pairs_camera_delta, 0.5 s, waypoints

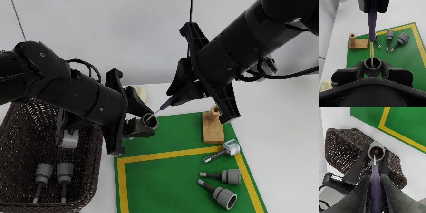R 29 -17 487, -54 43 73, 36 90 -26, 10. L -26 29 563, 65 31 70, 8 88 -47, 30. Camera 583, 0 -71 -71

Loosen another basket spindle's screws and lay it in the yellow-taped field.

R: position x=+1 y=-2 z=+6 rotation rx=+0.3 ry=+0.4 rz=-0.1 grip=-10 | L: position x=+1 y=+0 z=+0 rotation rx=+0.0 ry=+0.2 rz=+0.6 grip=-30
